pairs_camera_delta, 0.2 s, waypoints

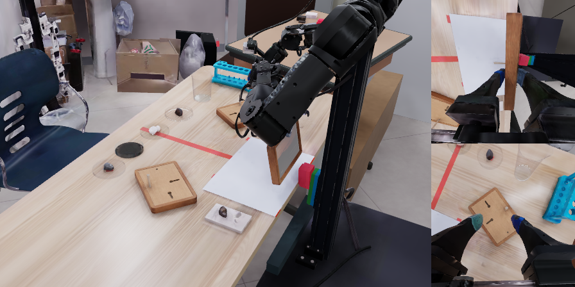R 109 -197 1522, -61 64 46, 10 -52 85, 56. L 178 -26 1222, 31 67 68, 86 11 -50, 22. Camera 794, 2 -83 -56

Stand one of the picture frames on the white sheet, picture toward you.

R: position x=+0 y=-1 z=+6 rotation rx=+0.5 ry=+0.8 rz=+0.5 grip=+1 | L: position x=-1 y=+2 z=+3 rotation rx=-0.4 ry=+0.4 rz=+0.4 grip=-22
